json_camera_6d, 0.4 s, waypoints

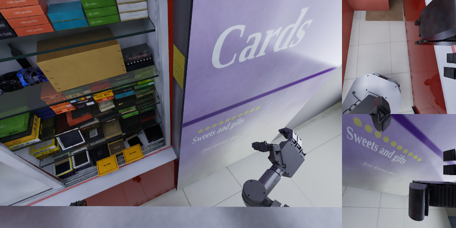R 445 136 740, -18 -11 98, -98 13 -17, 124, tips -60 -28 152, -103 -170 146, -79 -191 142, -6 -90 64. L -402 518 754, 19 82 54, -75 -23 61, 129, tips -61 47 147, -95 192 126, -74 219 119, -11 105 33. Base. Head 0 50. Camera 1125, 0 -64 -77
{"right": {"position": [0.445, 0.136, 0.740], "rotation": [0.108, 0.985, 0.132, -0.978, 0.129, -0.167], "gripper": 0.124, "thumb": [-0.060, -0.028, 0.152], "index": [-0.103, -0.170, 0.146], "middle": [-0.079, -0.191, 0.142], "ring": [-0.006, -0.090, 0.064]}, "left": {"position": [-0.402, 0.518, 0.754], "rotation": [-0.628, 0.524, -0.575, -0.755, -0.231, 0.614], "gripper": 0.129, "thumb": [-0.061, 0.047, 0.147], "index": [-0.095, 0.192, 0.126], "middle": [-0.074, 0.219, 0.119], "ring": [-0.011, 0.105, 0.033]}, "base": [0.000, 0.000, 0.000], "head": [0.000, 0.878]}

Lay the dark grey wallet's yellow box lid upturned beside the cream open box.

{"right": {"position": [0.445, 0.136, 0.740], "rotation": [0.108, 0.985, 0.131, -0.978, 0.129, -0.167], "gripper": 0.124, "thumb": [-0.060, -0.028, 0.152], "index": [-0.103, -0.170, 0.146], "middle": [-0.079, -0.191, 0.142], "ring": [-0.006, -0.090, 0.064]}, "left": {"position": [-0.402, 0.518, 0.754], "rotation": [-0.629, 0.523, -0.575, -0.755, -0.231, 0.614], "gripper": 0.129, "thumb": [-0.062, 0.047, 0.147], "index": [-0.095, 0.192, 0.126], "middle": [-0.074, 0.219, 0.119], "ring": [-0.011, 0.105, 0.032]}, "base": [0.017, -0.011, -0.029], "head": [0.000, 0.878]}
